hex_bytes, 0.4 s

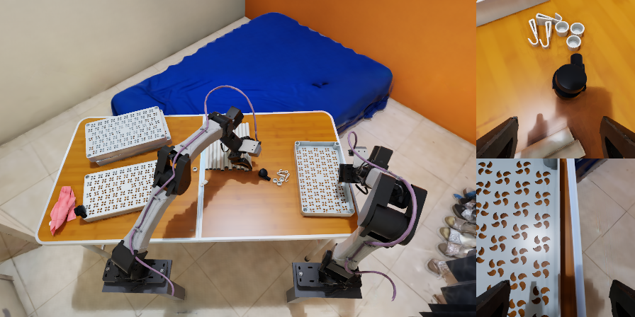R 418 882 494, 1 81 58, 100 1 -3, 70. L 46 880 547, 64 73 -25, -41 4 -91, 59. Camera 947, -1 85 53, 100 1 0

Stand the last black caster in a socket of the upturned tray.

8008008007FF8017F939B80B7FB7FC7FB809802541
